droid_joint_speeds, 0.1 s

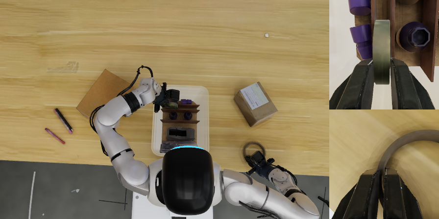R joints 65 -77 4 -8 42 -22 23, 113 -256 13, 52 43 -74, 64 -77 -1, 4. L joints -79 44 -83 5 -39 43 -55, 300 59 90, -1 -35 -94, -100 2 1, 12. Camera -42 50 1091, 30 2 -95, 3 -100 -1

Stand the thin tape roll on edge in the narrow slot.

[0.01, 0.00, 0.00, 0.00, 0.00, 0.00, -0.01, 1.00, 0.03, -0.02, -0.01, 0.04, 0.02, -0.04, 0.01, 1.00]
